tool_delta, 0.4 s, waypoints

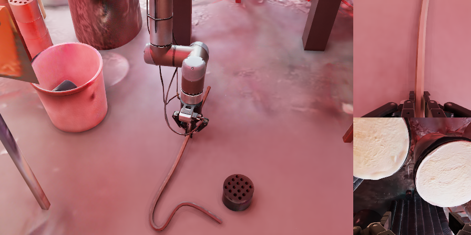R 709 46 1810, 5 89 46, -99 0 11, 88. L 23 1164 904, -5 99 -11, -95 -1 31, 16. Camera 1205, -2 76 64, 100 2 0

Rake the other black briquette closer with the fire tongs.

R500500500500500500501 L525476502502500480485
